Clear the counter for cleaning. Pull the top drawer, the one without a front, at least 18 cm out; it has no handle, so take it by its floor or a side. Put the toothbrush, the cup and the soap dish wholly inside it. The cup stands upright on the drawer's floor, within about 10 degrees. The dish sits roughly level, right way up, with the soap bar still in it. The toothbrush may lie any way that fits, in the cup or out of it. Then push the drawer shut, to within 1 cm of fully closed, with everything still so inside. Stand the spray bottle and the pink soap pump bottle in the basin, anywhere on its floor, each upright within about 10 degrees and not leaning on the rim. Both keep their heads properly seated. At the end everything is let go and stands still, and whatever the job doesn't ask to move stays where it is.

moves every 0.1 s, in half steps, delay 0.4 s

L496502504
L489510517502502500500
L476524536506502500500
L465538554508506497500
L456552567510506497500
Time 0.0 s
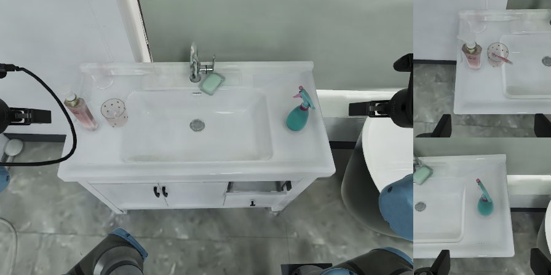C563 R594639338497586551600501503087 L400641331498587549600501503088

L451564577512508497500
L449576581514508497500
L447586582514510497500
L451594579516510497500
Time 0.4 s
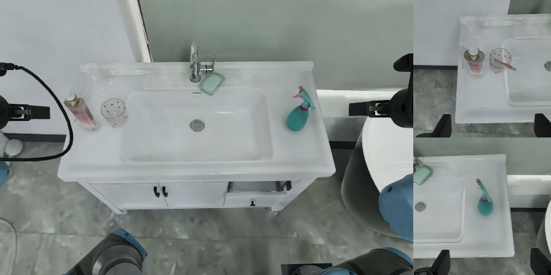C563 R594639338497586551600501503087 L395645338499586552600500501088

L457600575516510497500
L464604566518510497500
L472604558518510499500
L481602547518510499500
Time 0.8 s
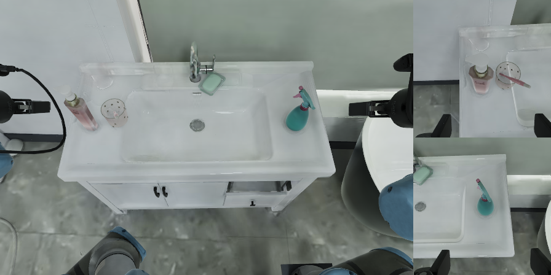C563 R594639338497586551600501503087 L386660353504581559600498495088

L490596539516510499500
L498590528516510499500
L503582520514510499500
L509572511514508499500
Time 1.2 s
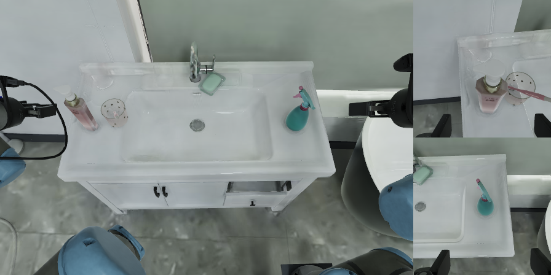C563 R594639338497586551600501503087 L380678365509573567599498489088

L510558505512508499500
L512546503510506499500
L510532501506504500500
L508520499
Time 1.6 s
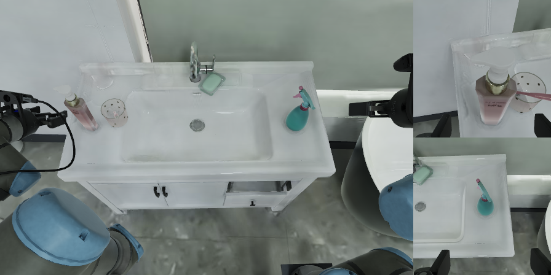C563 R594639338497586551600501503087 L379695370514566573598499482088

L504508500
hold
hold
hold
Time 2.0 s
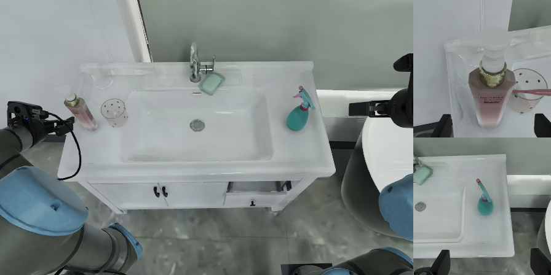C563 R594639338497586551600501503087 L381702371517562576598500479088

hold
L503506510502502500500
L503512518
L506516524502504500500
L506516524
L506516524
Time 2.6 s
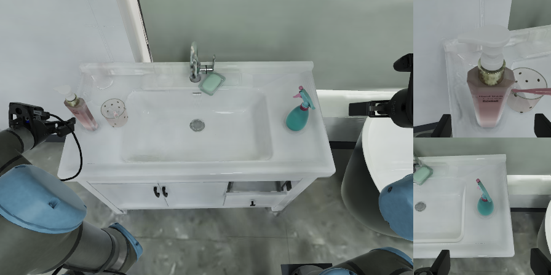C563 R594639338497586551600501503087 L382703371517562577598500479088

L506516526500502500500
L506516526500504502500
L506516524
L506516524
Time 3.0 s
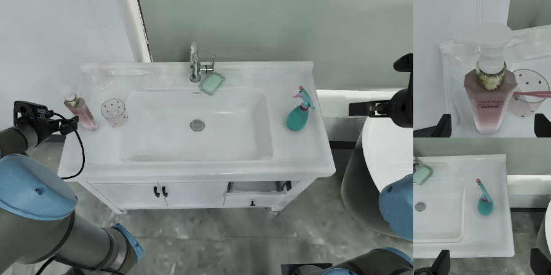C563 R594639338497586551600501503087 L383706375518561577597500477088

L504516524
L504518524
L504518524
L506518524
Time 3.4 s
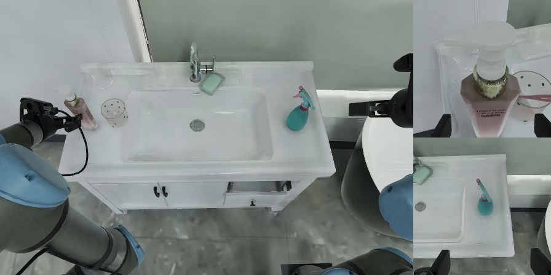C563 R594639338497586551600501503087 L384710380519561577597500475088

L506516524
L506518524
L506518524
L505518522
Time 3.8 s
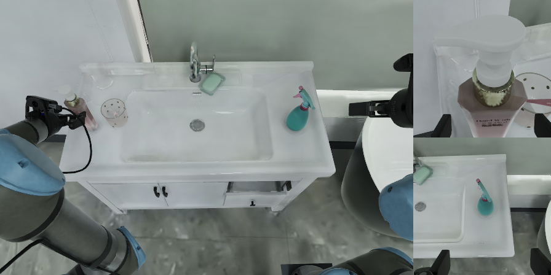C563 R594639338497586551600501503087 L385712384519561577597500475088

L505516522
L503510514500500500460
L500504506500500500460
L498500500500500500460
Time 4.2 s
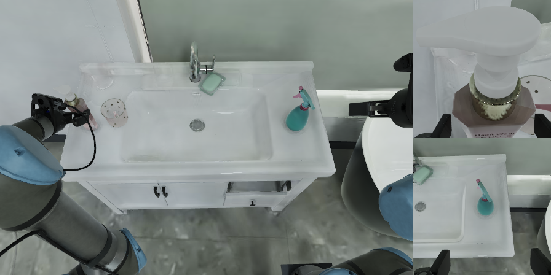C563 R594639338497586551600501503087 L386716388519561577597500475088

L498500500500500500460
L498500500500500500460
L498500500500500500460
hold
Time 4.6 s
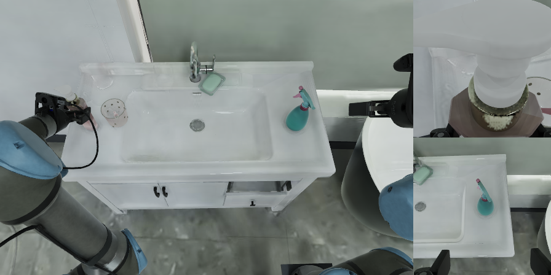C563 R594639338497586551600501503087 L387717390519561577597500475069

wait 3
L500484500
L500468500
L500432500
L500410500
L510390501
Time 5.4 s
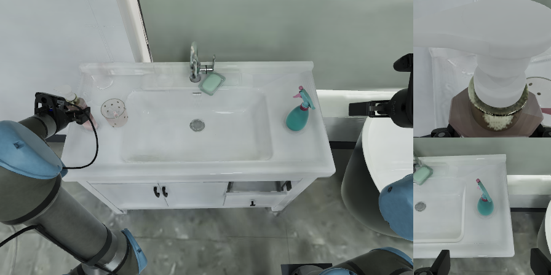C563 R594639338497586551600501503087 L386717390519561576597500475068

L520390503
L552400505
L575414507
L593426508
